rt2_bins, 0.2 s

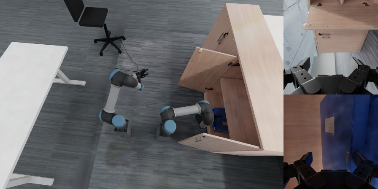R 279 -975 150, 0 -92 -40, 0 40 -92, 85. L 632 15 547, 50 -87 0, 0 0 -100, 85. Camera -269 -6 1855, 41 4 -91, 11 -99 0

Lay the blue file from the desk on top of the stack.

0 128 123 128 128 128 128 0 128 128 128 128 128 128 0
